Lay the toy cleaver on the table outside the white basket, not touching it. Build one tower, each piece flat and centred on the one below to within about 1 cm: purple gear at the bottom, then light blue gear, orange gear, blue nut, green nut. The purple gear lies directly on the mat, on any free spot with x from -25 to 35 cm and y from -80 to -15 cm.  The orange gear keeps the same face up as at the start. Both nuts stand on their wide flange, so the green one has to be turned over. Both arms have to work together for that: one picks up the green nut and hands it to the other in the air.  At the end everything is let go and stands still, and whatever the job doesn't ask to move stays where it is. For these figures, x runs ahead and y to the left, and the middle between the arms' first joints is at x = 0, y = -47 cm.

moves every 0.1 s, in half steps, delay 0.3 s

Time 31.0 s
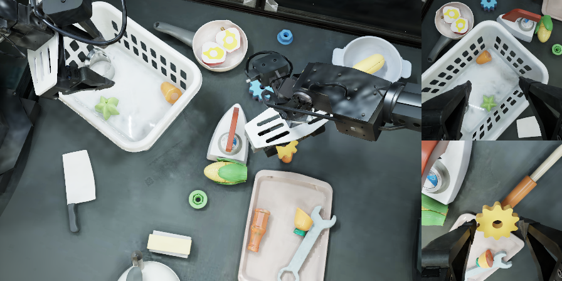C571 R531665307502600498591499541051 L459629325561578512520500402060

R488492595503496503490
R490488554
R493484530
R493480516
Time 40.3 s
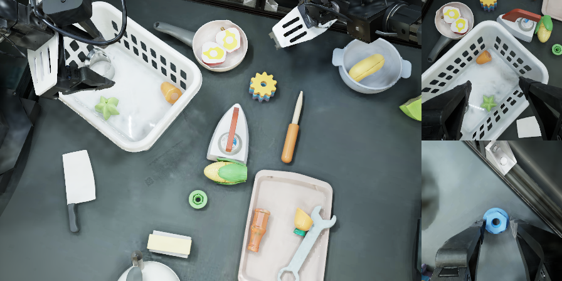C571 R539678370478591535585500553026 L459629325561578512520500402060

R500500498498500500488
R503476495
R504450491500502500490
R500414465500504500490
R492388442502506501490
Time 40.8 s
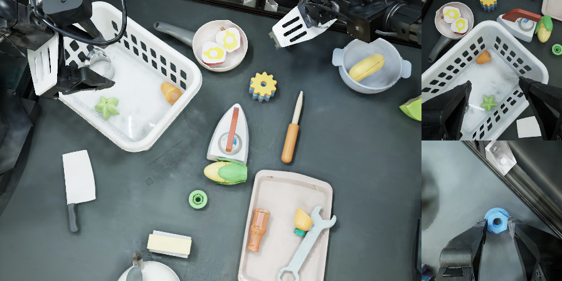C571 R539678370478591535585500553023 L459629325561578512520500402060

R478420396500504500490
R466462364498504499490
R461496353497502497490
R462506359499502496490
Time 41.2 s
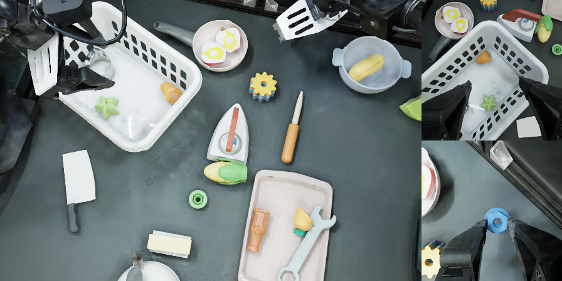C571 R539665364480591535587501549023 L459629325561578512520500402060

R474508391
R485506417
R500506457
R504504483
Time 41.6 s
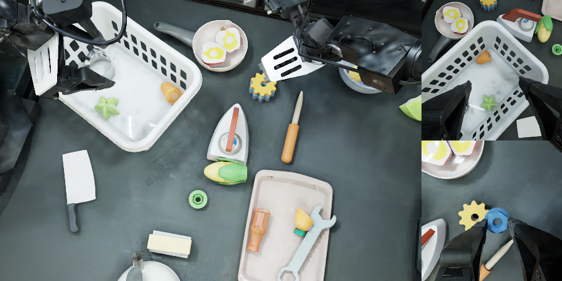C571 R531662341481592535589501545023 L459629325561578512520500402060

R509504494
R507504494
R507504494
R507504496
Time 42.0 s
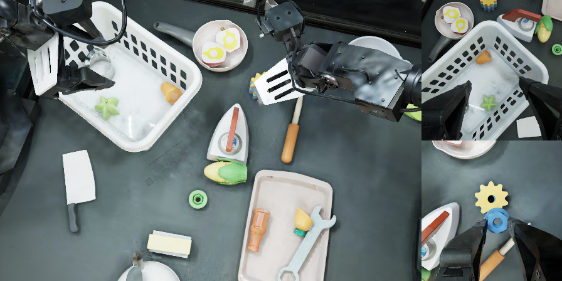C571 R529662333482592535589500546023 L459629325561578512520500402060

R505502497
hold
hold
hold
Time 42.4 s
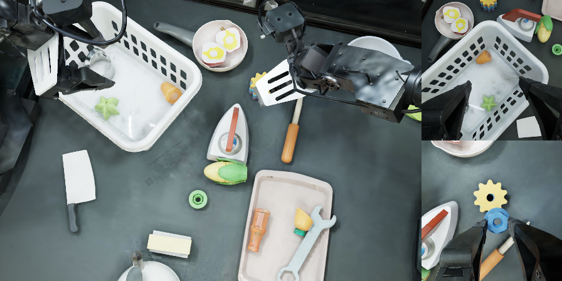C571 R530662333482592535589500546023 L459629325561578512520500402060

hold
R491504514498502500490
R482508529
R475512541500504498490
R471516544
R479520534
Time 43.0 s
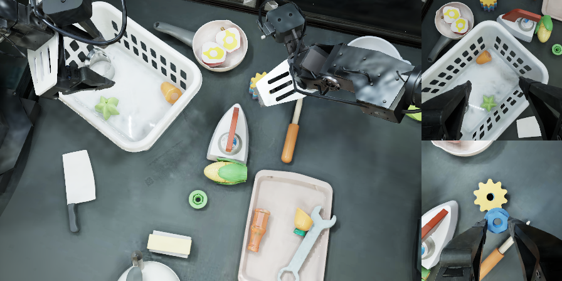C571 R529663333482592535589500546023 L459629325561578512520500402060

R490524519
R494524510
R493522506500500500490
R495520503
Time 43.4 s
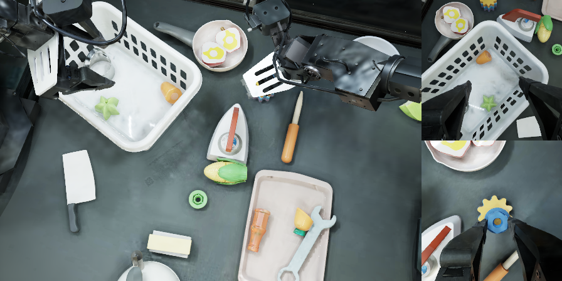C571 R526666338483592535589499545023 L459629325561578512520500402060

R497520503
R499514502
R500510502
R502508501
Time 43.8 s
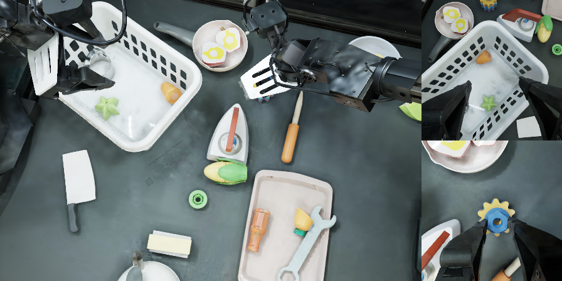C571 R525668338483592535589499545023 L459629325561578512520500402060

R502508501
R502510500
R500508500
R500508500
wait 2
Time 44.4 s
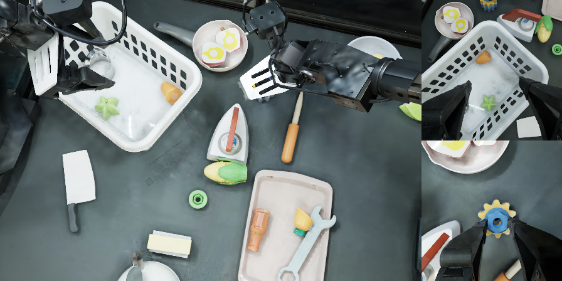C571 R525669339483592535589499545023 L459629325561578512520500402060

hold
hold
R499496502
R498496500
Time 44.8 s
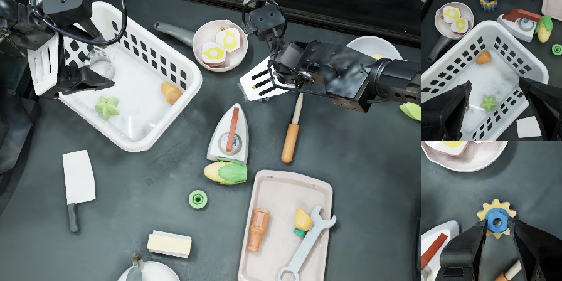C571 R525670338483592534589499545023 L459629325561578512520500402060

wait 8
R498498500500500500515
R500498500500500500515
R500498500500500500511
hold
hold
hold
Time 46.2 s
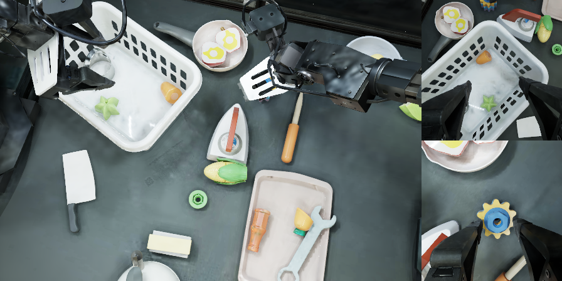C571 R525670338484592534589499545036 L459629325561578512520500402060

hold
R501476498500500500513
R503452493500500500513
R497414480498504500507
R495390468496510501500
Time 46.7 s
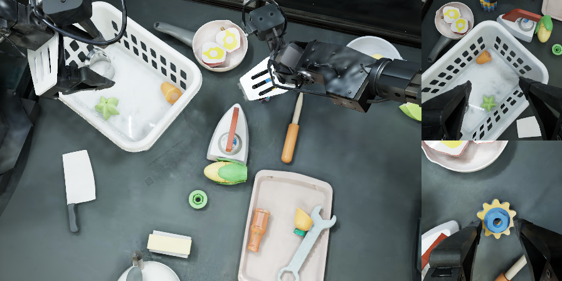C571 R525670338484593534589499545039 L459629325561578512520500402060

R466422428496512499500
R440462393494514499500
R424496370493512497500
R422502369495512497500
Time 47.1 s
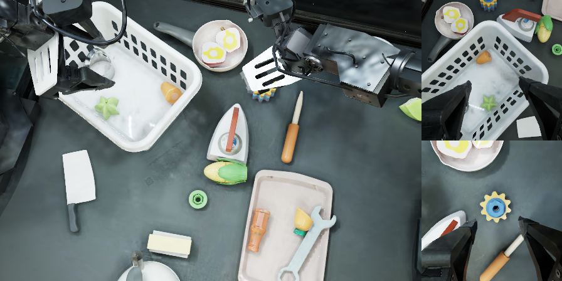C571 R525656335486593533592500540049 L459629325561578512520500402060

R427512373495512495500
R429516375492512494500
R429518375492514494500
R427516375493514496500
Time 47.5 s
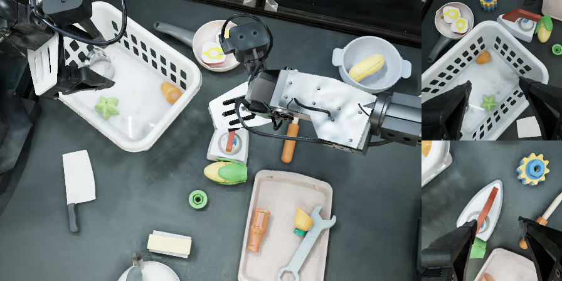C571 R512653313489594531595501531049 L459629325561578512520500402060

R431526383495514495500
R437536390495514495500
R459550430495512495500
R480556466495508497500
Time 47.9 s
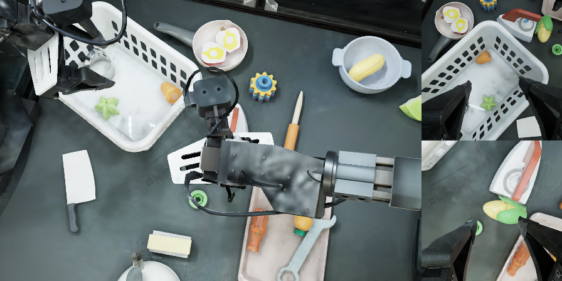C571 R501655294493596528598501522049 L459629325561578512520500402060

R495540495
R499522502
R503512503
R503510503
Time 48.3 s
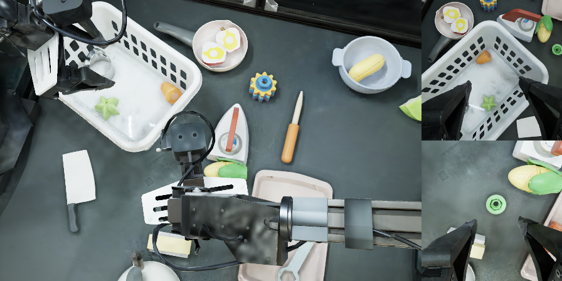C571 R492662278496597525599500515049 L459629325561578512520500402060

R503506505
R503504505
R503502503
hold
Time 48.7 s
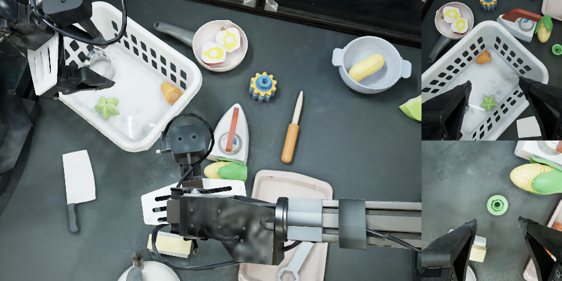C571 R492664278497597524599500514049 L459629325561578512520500402060

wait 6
R502522508
R504540516500502498500
R502556518
R501562514
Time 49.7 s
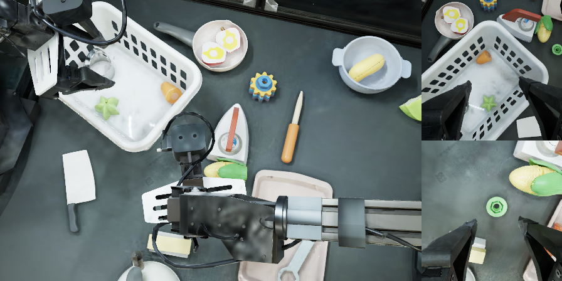C571 R492665279497597525599500514049 L459629325561578512520500402060

R499552502
R499538494500498500500
R498520492
R499508494
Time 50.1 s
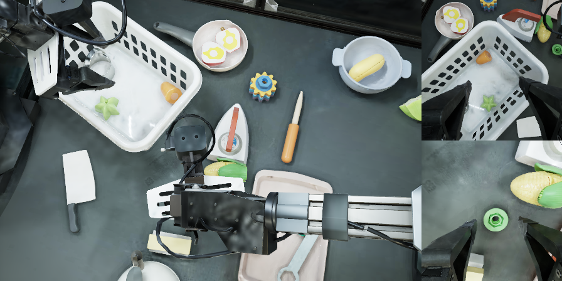C571 R493674282498597525599499513049 L459629325561578512520500402060

R499502494
R499500494
R499500494
R499500494
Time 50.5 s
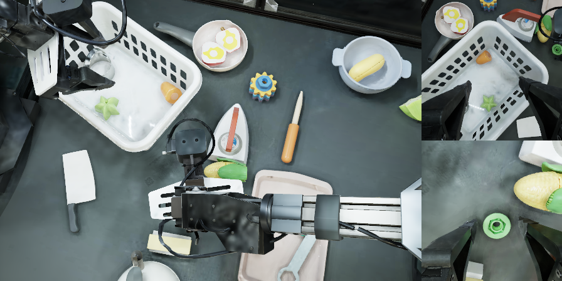C571 R493677282498597525599499513049 L459629325561578512520500402060

hold
R499500494
R499500496
R499500496
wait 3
R500500500500500500471
R500500500500500500471
R500500502500500500483
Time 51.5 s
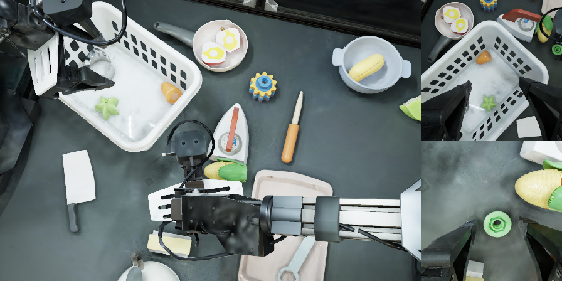C571 R493678281498597525599499513049 L459629325561578512520500402060

R500500502500500500488
R500500500500498500488
R500500500500498500488
R500474498
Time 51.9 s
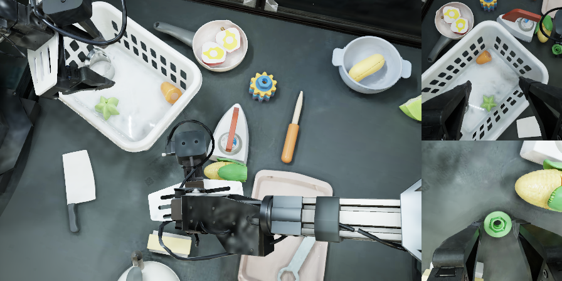C571 R493678281498597525599499513032 L459629325561578512520500402060

R501450496
R503408505499492515490
R497374513497484531490
R504390536499474549490
R514420560500470562490
R520442575510472568490
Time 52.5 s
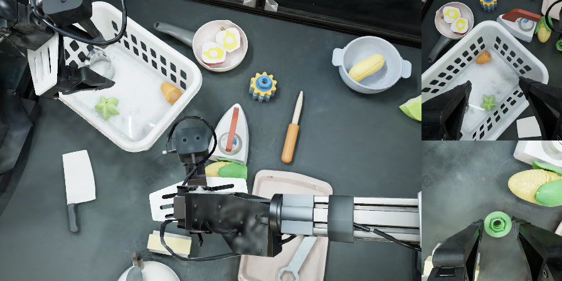C571 R494672281498597524599498516032 L459629325561578512520500402060

R518444578517476570490
R518446574529480569490
R519446573535484568490
R514450558538488557490 L509500502493500497500
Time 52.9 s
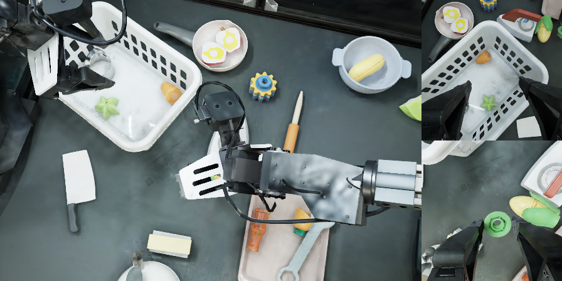C571 R495656290457588522587534536032 L459629325561578512520500402060

R513464548533496537490 L511498504493500497500
R515462556539504536490 L517496510487500497500
R520458569548512540490 L537490516474502494500
R525452578561514541490 L555484522460504489500
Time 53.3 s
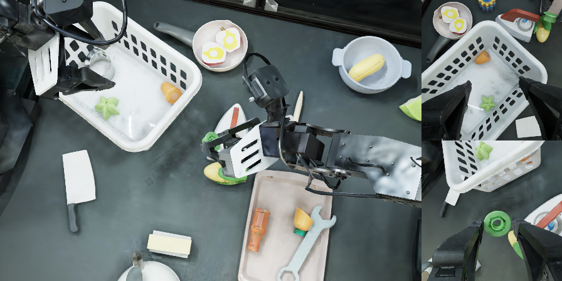C571 R498647301426560530565552555032 L460629325561579510519498402060

R527456578566518536490 L575478531443504485500
R528462574567520529490 L590474534430504484500
R527464572568526525490 L597470537426504481482
R529464569567530523490 L599468534426506481482
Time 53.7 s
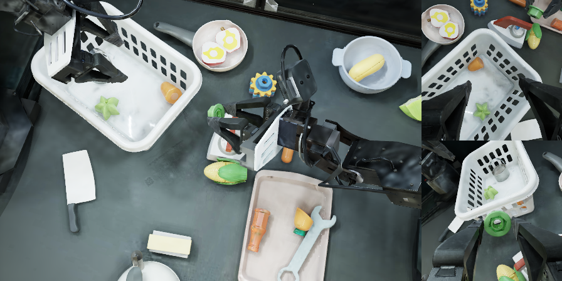C571 R500639311417529547556545570032 L466629328563578495515481403060

R528466565566534519490 L599468534426508481490
R527462563566538519490 L599464536426510481500
R526460558562540520490 L592464534429510480500
R525462554560540519490 L586464533435508478500
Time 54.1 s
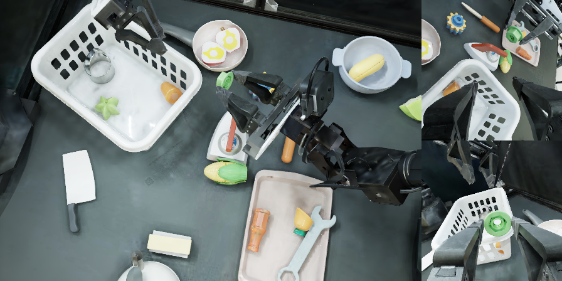C571 R504631322423494563560522577032 L482628334568563461510440421043

R520470542547532516490 L566466528449506483500
R518478535534524513490 L550468521462506486500
R514488523518516508490 L527468510479504489500
R510494516509508504490 L511472504491502490500
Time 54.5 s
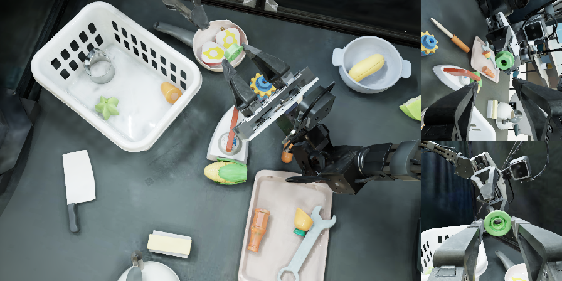C571 R506625329437464569573503568032 L497626340570538439503414449043

R507498511 L502472501498500492500
R507500511 L502476500501500494500
R506500509 L500476500501500494500
R507502511 L500476500501500494500
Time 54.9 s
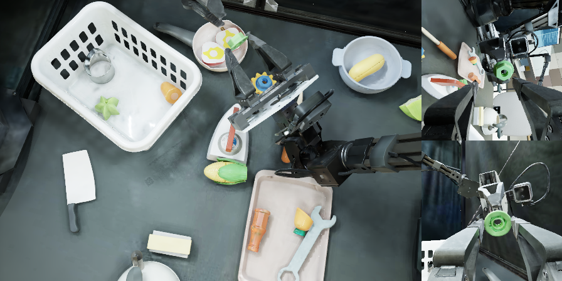C571 R508622332445451568579497562032 L503625342569525433499407464043

R506500509 L500480500
R503502505 L500484500
L500486498
L498490499
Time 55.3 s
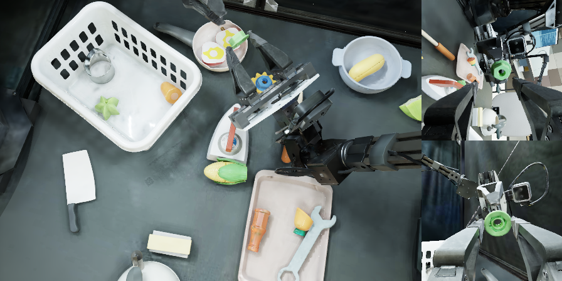C571 R509622333446451568579497561032 L503624342570524432498406465043

L500494500
hold
hold
hold
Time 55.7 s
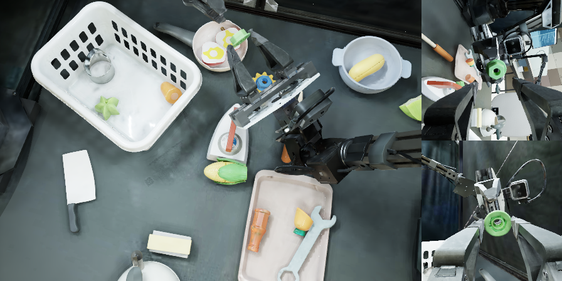C571 R509623334446450568580497560032 L503622342570523433497406465043

L515504476505498497500
L528508452509496494500
L530514446505498497500
L525520451
L512518474
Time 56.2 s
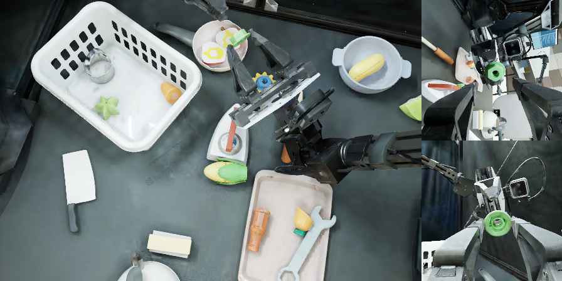C571 R509623334446450568580497560032 L505622342572523434495408462043

L501516487
L498518492
L498518492
L498514492
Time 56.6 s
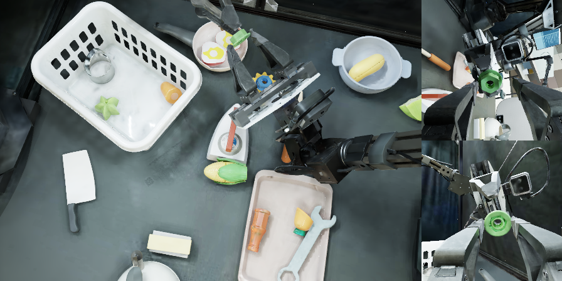C571 R509623334446450568580497560032 L509622336573523435493409460043

L498516490
L499516494
L501510494
L499508496
L500506498
L500506500
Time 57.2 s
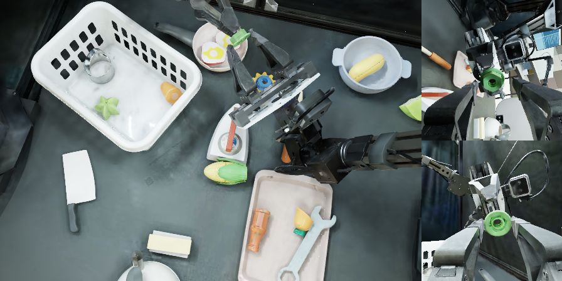C571 R509623334446450568580497560032 L508623336573523435494408460043

hold
hold
hold
hold
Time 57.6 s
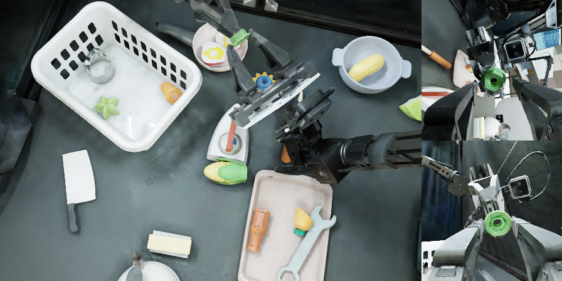C571 R509623334446450568580497560032 L508623335572524435495408461043

L500500498500498500467
L500502500500498500467
L500498500500500500480
L500496498500500498487
L502496500500500498487
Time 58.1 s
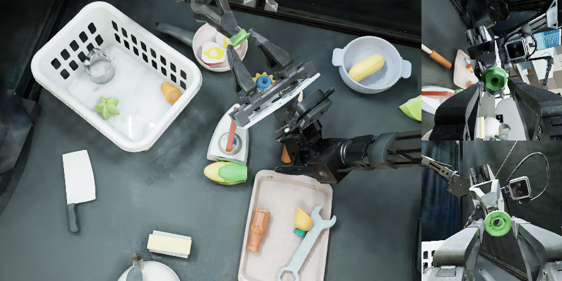C571 R509623334446450568580497560032 L508624335572524435495408461026

L500498500500500500487
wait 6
R502498500498500500519
R500500502498500500519
R500500502500500500513 L500496500
hold
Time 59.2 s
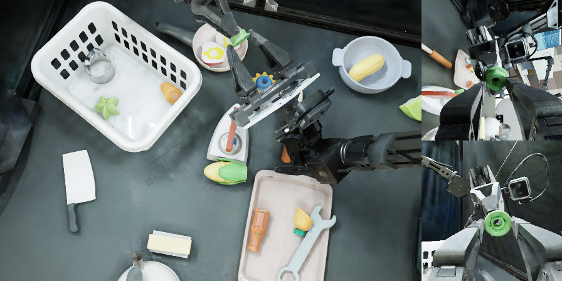C571 R509623334446450568580497560034 L508624335572524435495408461023

hold
hold
hold
R513508485500500500500 L493500514507500504490
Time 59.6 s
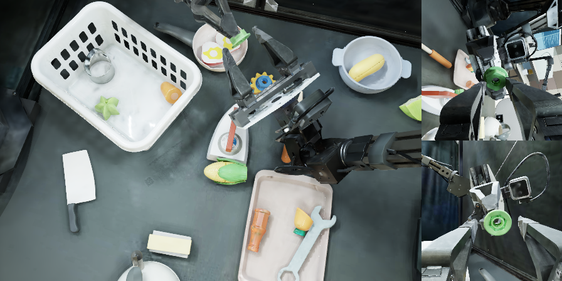C571 R509623334446451568580497560049 L508624335572524435495408461023

R526520469498500499500 L486506526514500509490
R553530446483500488500 L500524525532502521490
R572530430470500476500 L515542521547502532490
R583518427455500465500 L528560512557504540490
R587514432447500459500 L535568500561508541490
R590512438442500454500 L539576499562510543490
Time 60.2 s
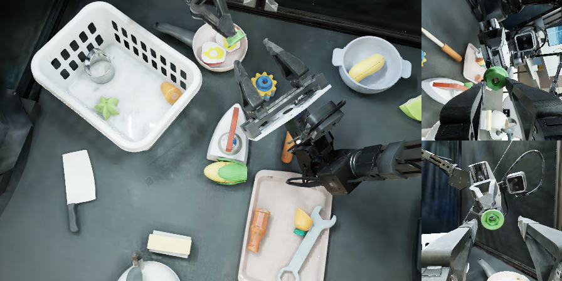C571 R515625328445456571580496560049 L507628337568538438504413452023

R590516440439500453500 L538582505562508545490
R584520439442498456500 L537580508564508544490
R578522440443498460500 L537578510564508544490
R558524449454498470500 L535574510562508543490
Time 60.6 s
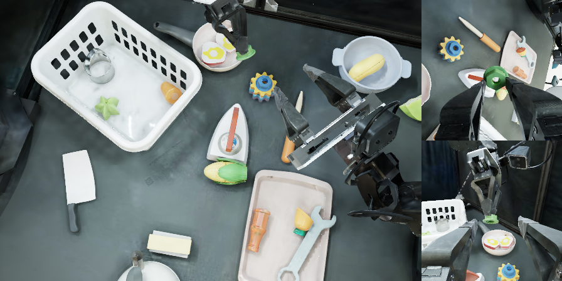C571 R530624317440493580580496560049 L512639337550573454522438425023

R540522460462498480500 L533568511559508540490
R519518475477498489500 L526552514546506530490
R503514487486500495500 L520540514537504524490
R493508496495500497500 L512520516521502511490
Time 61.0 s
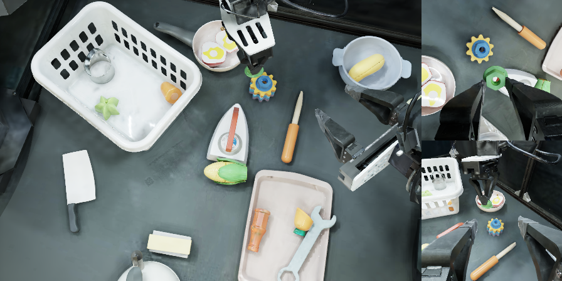C571 R543625309443528577579495561049 L518652337525595483529476408023

R491506498 L506510517512500505490
R491506498 L506502515506498501490
R489506498 L505500513
R492506500 L505500511
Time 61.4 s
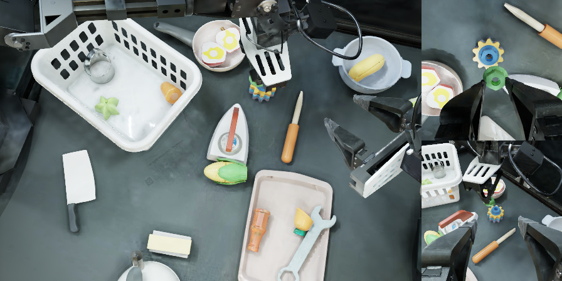C571 R545627307444535575579498561049 L520658336512599499527496404023

R496504501 L503500512
L502500510
L503500505
L501500504
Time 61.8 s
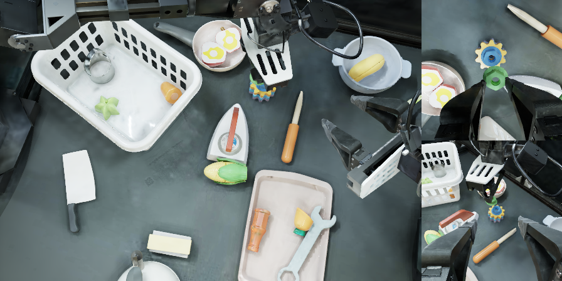C571 R544627307444536575579497561049 L521658337511599501528498404023

L501500504
hold
hold
hold
